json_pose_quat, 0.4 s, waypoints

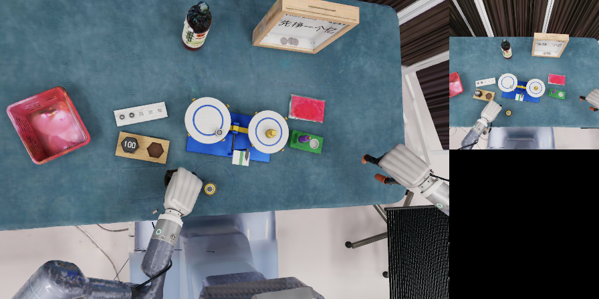R 324 -376 150, -18 18 -97, 72 70 0, 48, tips -15 90 129, -26 136 140, -29 76 89, -43 78 74, -58 79 61. L 293 162 44, 0 0 -100, 78 -62 0, 40, tips 7 92 124, 26 125 144, 23 80 76, 40 82 68, 57 81 60. Camera 350 246 894, 5 -25 -97, -3 -97 25
{"right": {"position": [0.324, -0.376, 0.150], "rotation": [0.120, -0.385, -0.914, -0.050], "gripper": 0.048, "thumb": [-0.015, 0.090, 0.129], "index": [-0.026, 0.136, 0.140], "middle": [-0.029, 0.076, 0.089], "ring": [-0.043, 0.078, 0.074], "little": [-0.058, 0.079, 0.061]}, "left": {"position": [0.293, 0.162, 0.044], "rotation": [0.001, -0.900, -0.436, -0.003], "gripper": 0.040, "thumb": [0.007, 0.092, 0.124], "index": [0.026, 0.125, 0.144], "middle": [0.023, 0.080, 0.076], "ring": [0.040, 0.082, 0.068], "little": [0.057, 0.081, 0.060]}}

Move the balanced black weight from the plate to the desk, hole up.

{"right": {"rotation": [0.120, -0.384, -0.914, -0.050], "gripper": 0.053}, "left": {"position": [0.292, 0.161, 0.038], "gripper": 0.039, "thumb": [0.007, 0.091, 0.124]}}
